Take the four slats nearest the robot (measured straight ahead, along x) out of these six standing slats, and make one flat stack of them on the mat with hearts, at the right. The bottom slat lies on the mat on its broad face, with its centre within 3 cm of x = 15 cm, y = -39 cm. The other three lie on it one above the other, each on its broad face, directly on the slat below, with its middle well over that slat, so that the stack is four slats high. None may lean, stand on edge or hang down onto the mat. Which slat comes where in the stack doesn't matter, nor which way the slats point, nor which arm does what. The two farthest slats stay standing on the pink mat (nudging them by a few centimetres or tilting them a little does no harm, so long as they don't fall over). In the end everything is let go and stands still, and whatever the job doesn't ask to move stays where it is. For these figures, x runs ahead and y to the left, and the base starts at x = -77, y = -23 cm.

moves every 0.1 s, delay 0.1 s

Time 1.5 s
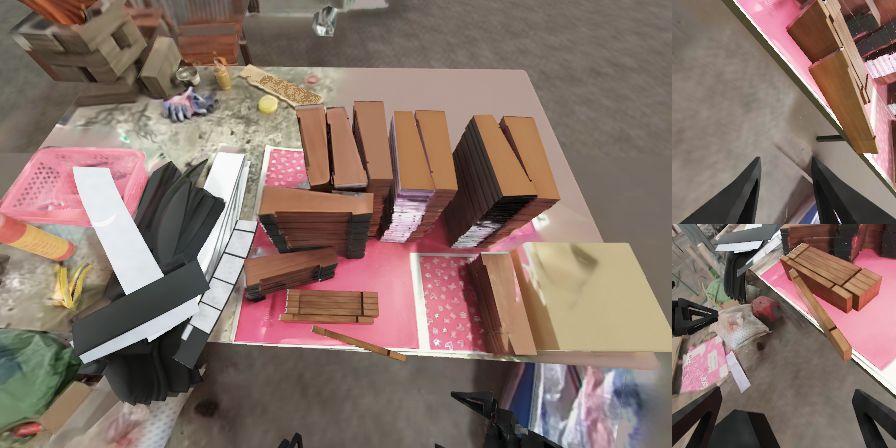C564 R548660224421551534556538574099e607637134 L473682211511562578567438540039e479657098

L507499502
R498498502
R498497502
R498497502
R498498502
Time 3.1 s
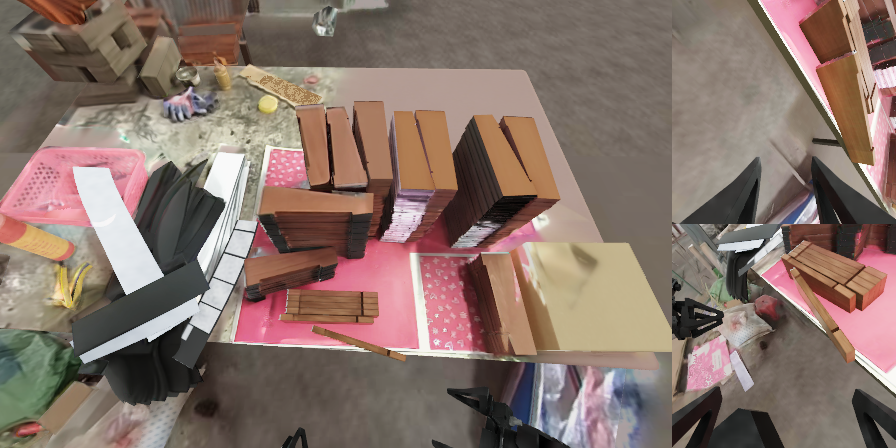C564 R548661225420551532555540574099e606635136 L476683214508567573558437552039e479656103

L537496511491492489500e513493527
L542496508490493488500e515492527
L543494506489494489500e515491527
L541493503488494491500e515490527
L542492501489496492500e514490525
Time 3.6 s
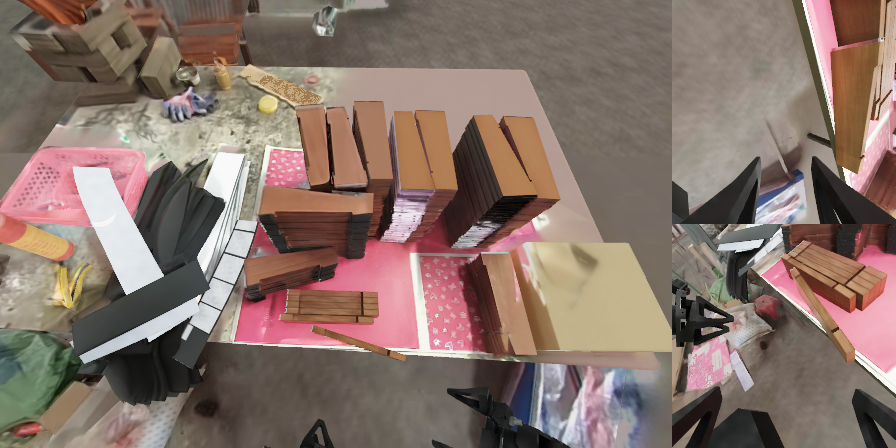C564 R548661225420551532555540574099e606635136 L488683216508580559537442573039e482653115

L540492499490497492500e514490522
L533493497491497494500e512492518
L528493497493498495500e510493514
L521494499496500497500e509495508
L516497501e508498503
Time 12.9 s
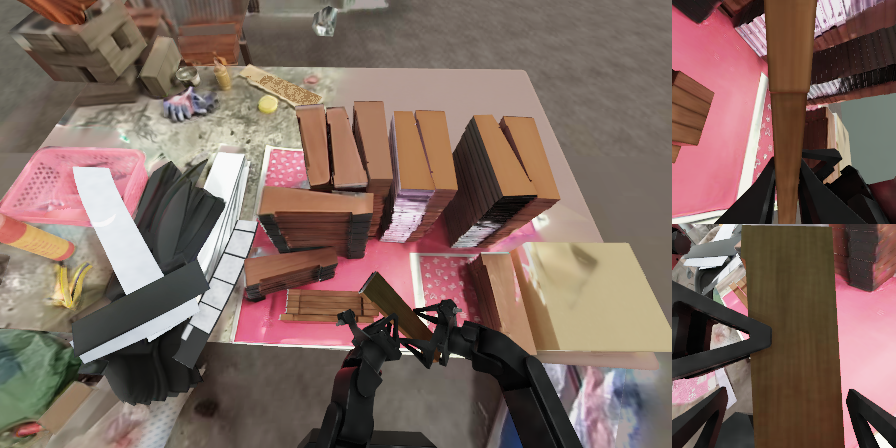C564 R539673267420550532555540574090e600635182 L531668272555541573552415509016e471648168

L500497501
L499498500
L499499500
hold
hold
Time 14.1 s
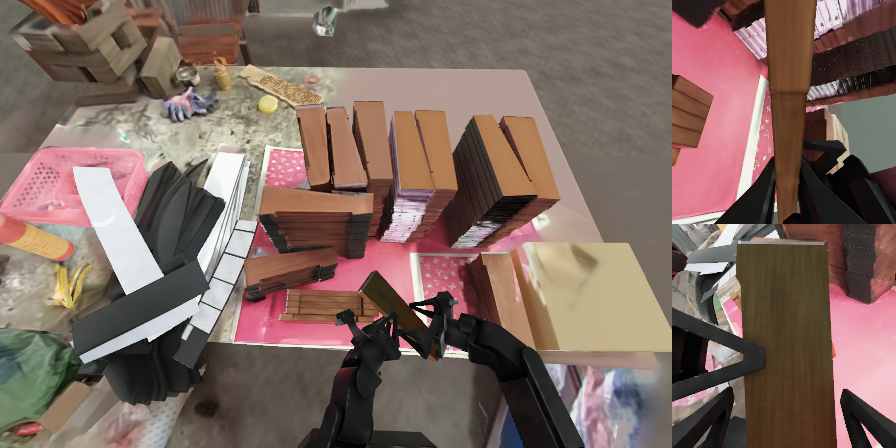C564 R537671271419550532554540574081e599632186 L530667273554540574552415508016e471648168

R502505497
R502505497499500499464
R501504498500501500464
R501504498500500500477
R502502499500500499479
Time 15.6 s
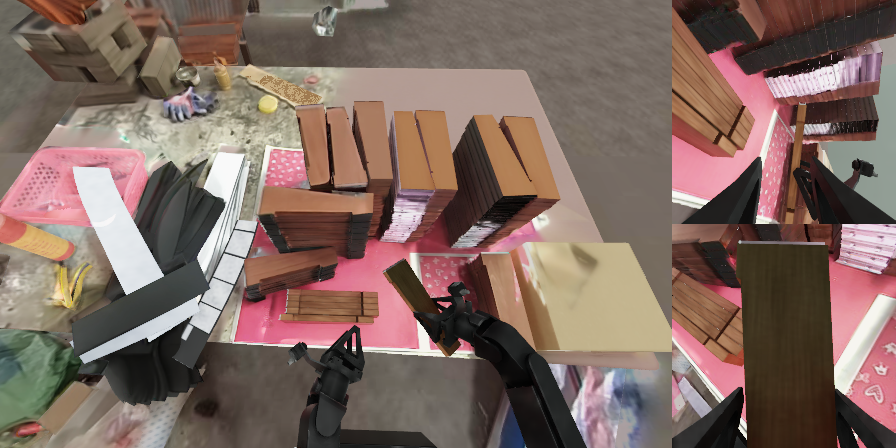C564 R554680279446569549582530549066e600635182 L503662264533533588535409521037e466654150

R534511509499523486490 L459527492496478486500
R528512508499522488490 L461531497495478488500
R515516507498520490490 L473539503494481489500e515502499
R509521504497518491490 L484542509495484489500e512500508
R505525502496512493490 L496538510495493494500
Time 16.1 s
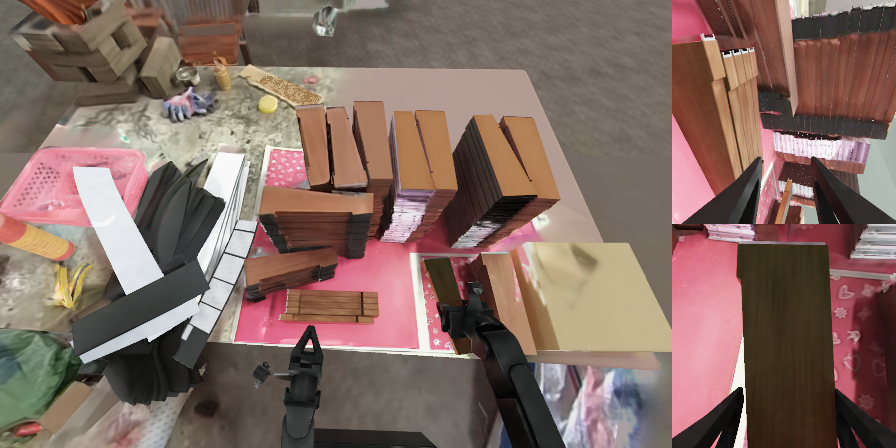C564 R573689282491580559600505508065e596639179 L482670265505530595507405530037e472656143

R503520504498507496490 L504527513496498496500
R502504509500504498490 L507518507497500498500
R498494509 L506515500497500498500
R496490509 L505511496498499498500
R496489509 L505510496498499498500
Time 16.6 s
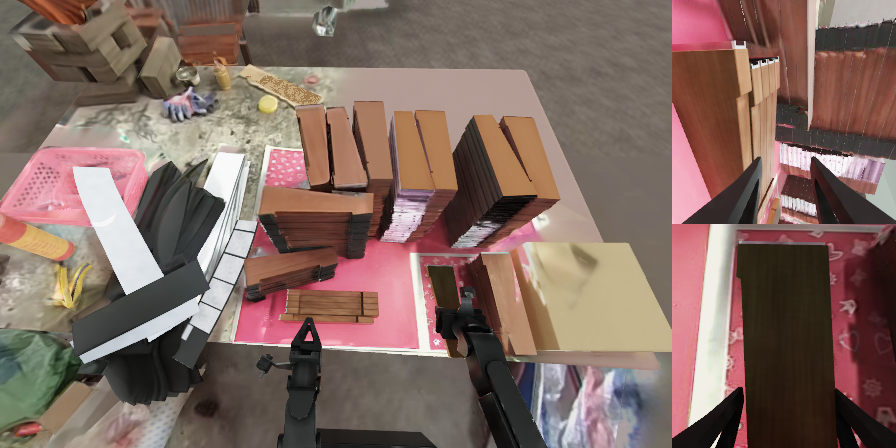C564 R576699281502583556600500497065e592638181 L481677270502532595503405532037e472655148

R496489508 L506510496497500498500
R497491507 L506510496497500498500
R499496503 L505508497
L503507497
L501505498
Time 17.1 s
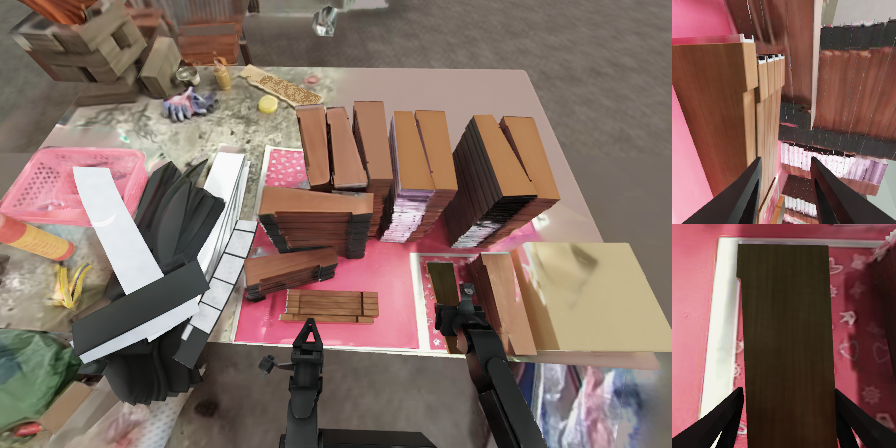C564 R575697282501582557600500498065e591637182 L482678270502533594502406533037e473656148

L500502499
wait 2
R499504504501500499490 L501511500
R497509507502499499490 L501522500500499499500
R497514503 L501529502
R499518497 L501525506
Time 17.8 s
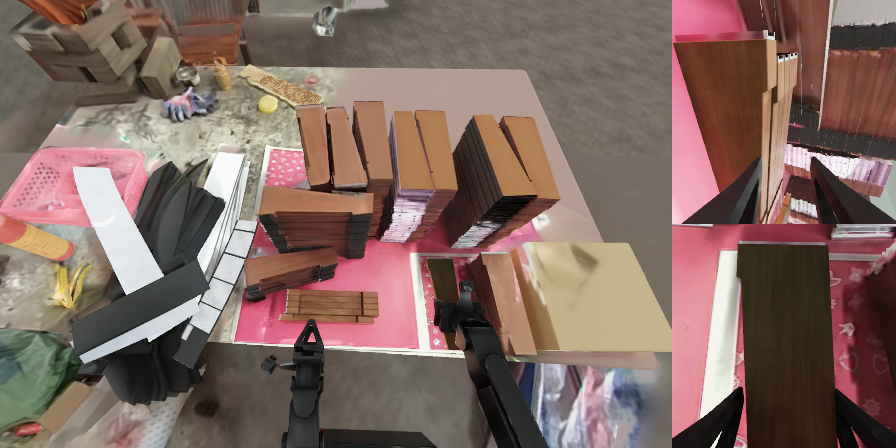C564 R575697285502580560600499498065e591635184 L482683269501533594501406533037e474655148

R501517494 L500514511e490495516
R500513495 L499508513e489495516
R499506498 L499508508500502503500
R498503499 L491509504
R499502499500500500523 L491510497
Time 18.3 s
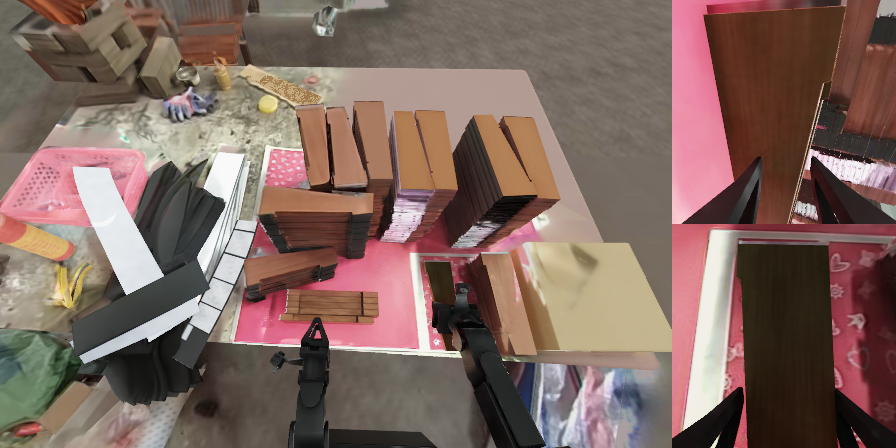C564 R575701285503581559600498498065e590634186 L485691272502534594498406534037e473654152

R499503499499500500523 L491515492
R499501498499500501523 L491514492
R499501496499500501507 L491511495498500502500
R500493494 L491510489498500502500e486501493
R501483494 L491510483498500502500e485502487
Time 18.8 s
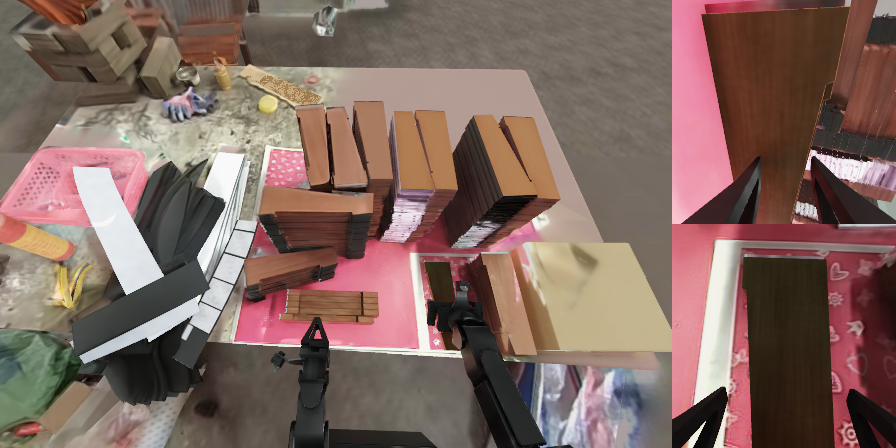C564 R574699286502581559600499498091e590634186 L485691272502531595497405531038e473654152

R503481493 L491510478498502504500
R506486489 L492510477497501503500
R510496490 L492508479497500503500
R513504492e512504493 L492506480498500502500
R514511491e512502496 L493503487498500502514
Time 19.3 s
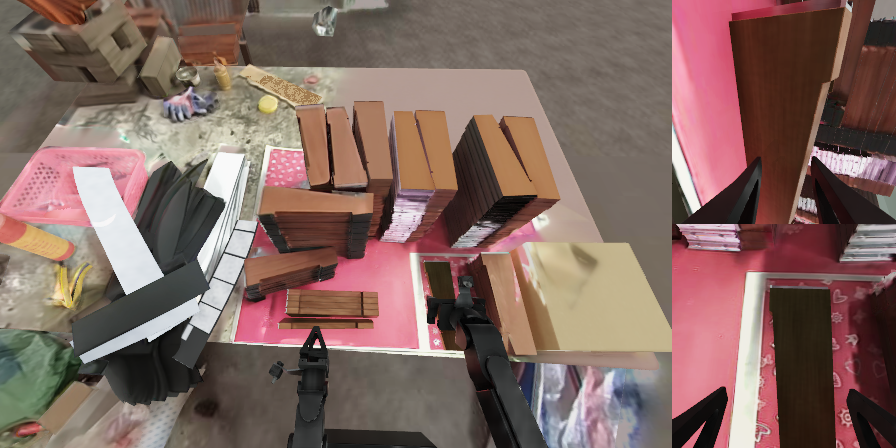C564 R570688286499580560600502499091e590637183 L484692265502532595498405532038e471655147

R514512491498500497500 L493500494499500502514
R511511492 L493494500500501502508
R510510492 L493492502e488498501
R509510492 L493491502502500502500e488498501
R506508494 L493492502502501503500
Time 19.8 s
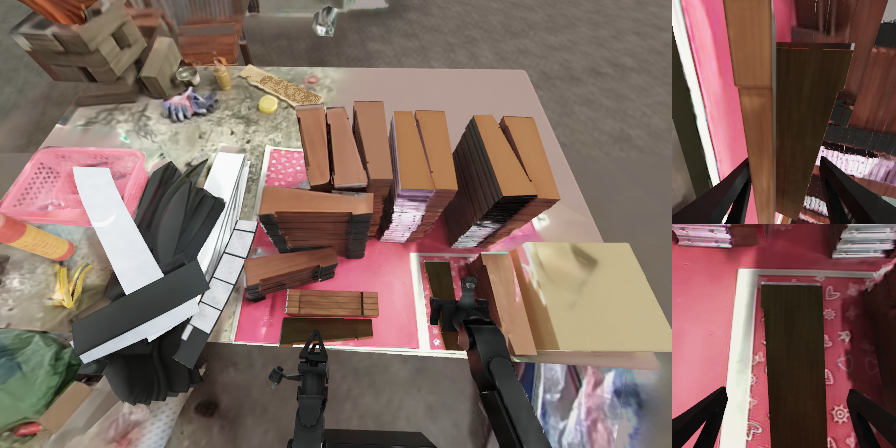C564 R573689285501580560600500499091e592637182 L484693263502535594498406535051e470656145

R501503498 L494495501
L494495501
L493495501
L493495501
L494496501
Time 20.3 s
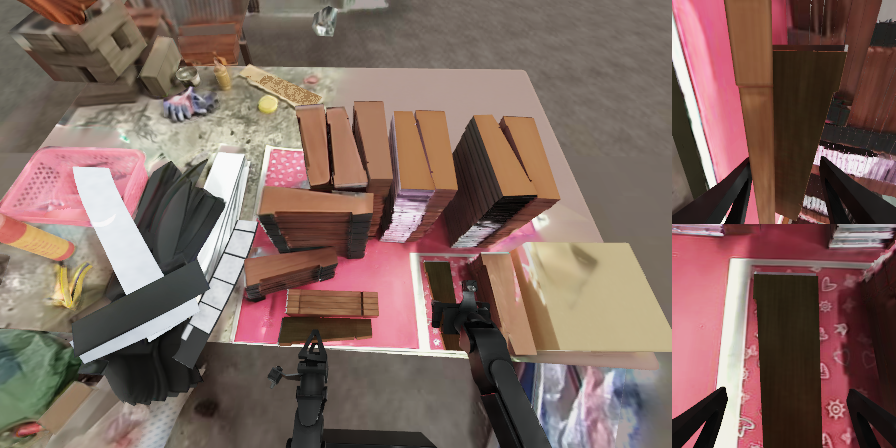C564 R574691284502581559600499499091e593637182 L483692263501535594499406535051e468656145

L498498500
hold
hold
hold
hold
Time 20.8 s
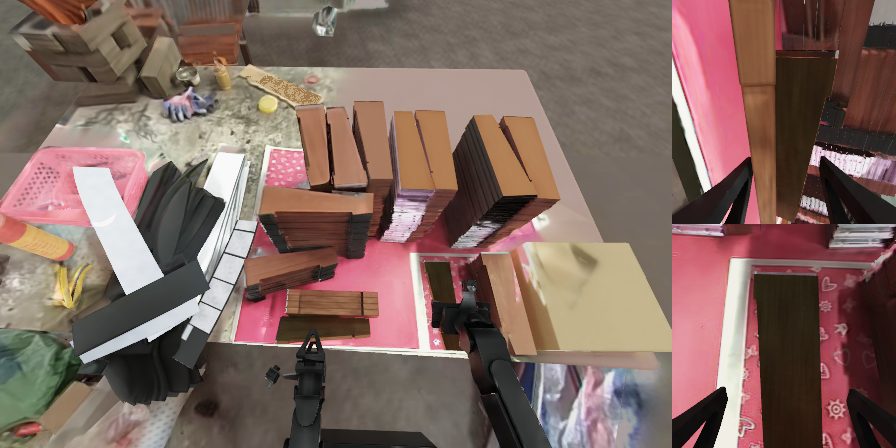C564 R574691284502581559600499499091e593637182 L482691264501534594500406534051e467655145

L494503501497500501486
L488505502494500501486
L489503503494500501479
L494502503495500500487
R498491498500499501500 L500499504498500500470
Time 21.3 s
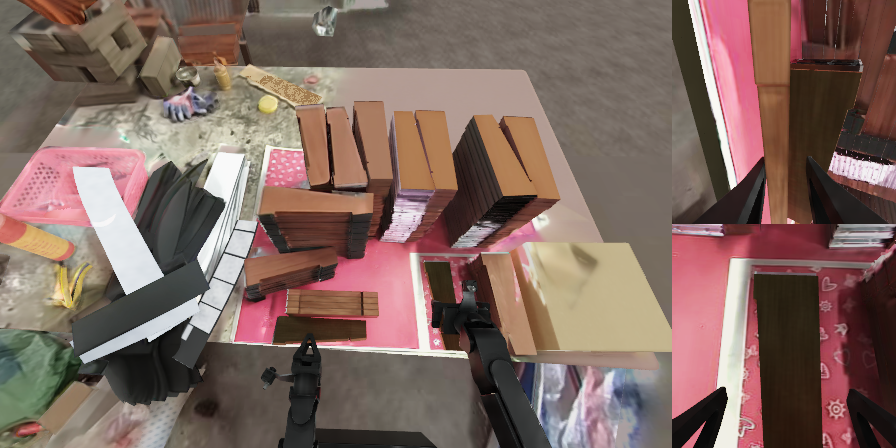C564 R574691284502581559600499498091e593637181 L480696262501543590502410543027e465655145

R497482496500498501500 L500497506500499500477
R496473496504492504500 L500496506501499500485
R497475493504488507500 L500496506501500500485
R500478489503487508500 L502484501501500500485
R496476489504485509500 L502471496
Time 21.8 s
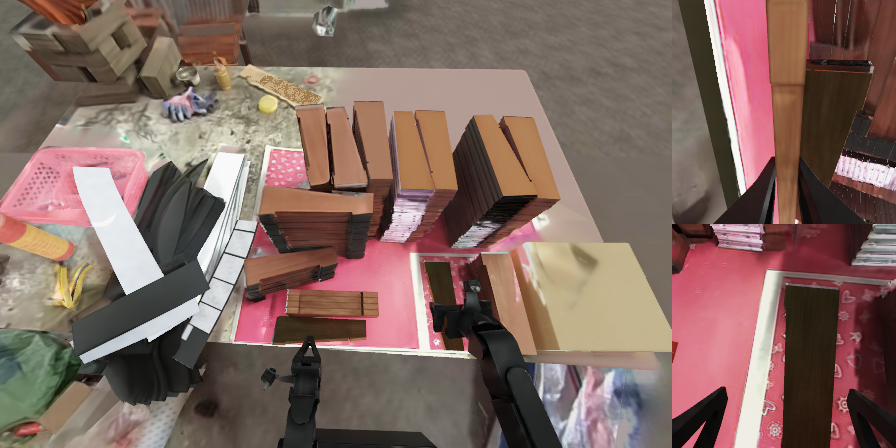C564 R569681281486580559599508513091e597639178 L480697261501546589502411546016e465655144

R492473489504485510500 L507451492504501500490
R492475488504485511500 L512445488504502500490
R490478488504484511505 L524439492506508503490
R490482487503484510505 L536434499507514506490
R489484488503484510500 L548440507508520509490
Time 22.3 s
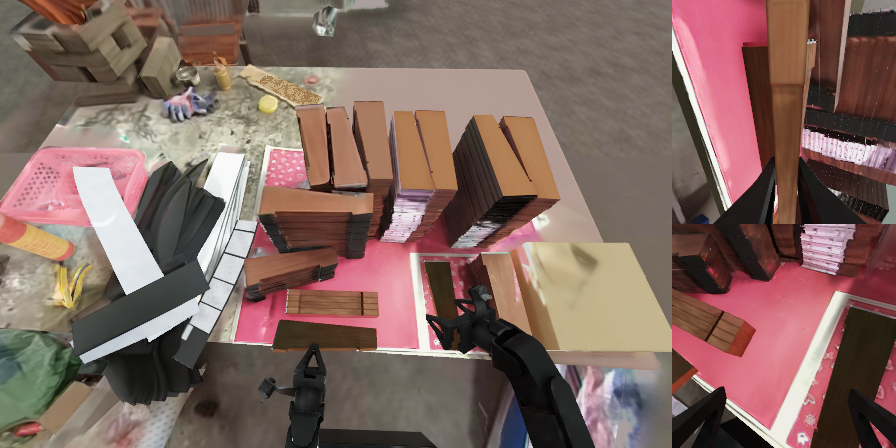C564 R559669275451569553586526544093e604639175 L486677256507546589507411545016e464656141

R488485490503484510500 L553447514509523510490
R488489493502485509500 L559460524509525510490
R488490496501486508500 L560468531510526510490
R488491500502488507500 L553492530507524511490
R486496501502489507500 L544511529504521512490
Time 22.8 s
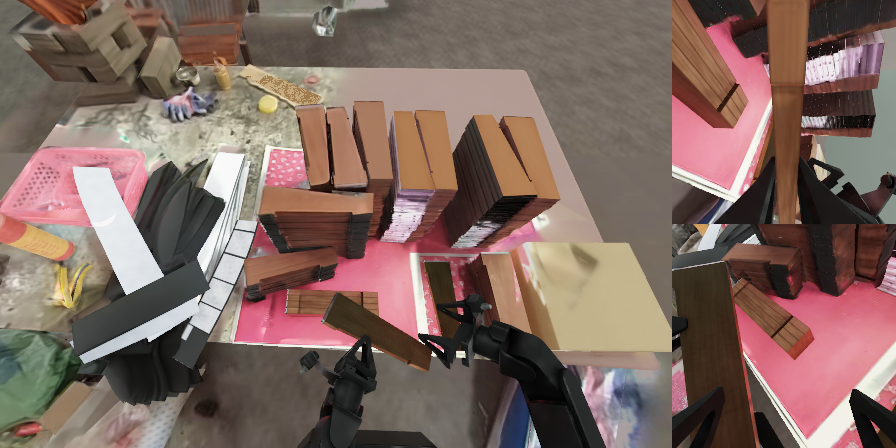C564 R548661269425554538562537569095e606637177 L516659261540537584536410522016e459651155

R487511500499494504500 L531522524502517511490
R489522501 L522522522502514509490
R483526498 L507514515501506506490
R478525497 L498505511500500503490
R483520498499499500496 L498497507
